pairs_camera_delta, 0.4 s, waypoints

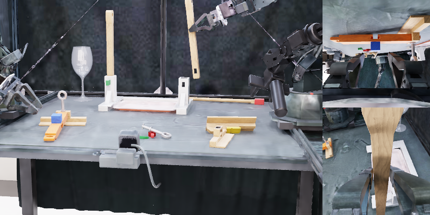R 102 -255 1542, -90 34 28, 26 -11 96, 20. L -344 0 1310, 86 48 17, -2 -31 95, 47. Camera 321, 1 -98 -19

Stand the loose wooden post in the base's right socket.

R: position x=-15 y=-25 z=+28 rotation rx=+4.4 ry=-4.6 rz=+4.8 grip=-20 | L: rotation rx=-0.1 ry=-0.1 rz=+0.0 grip=+1
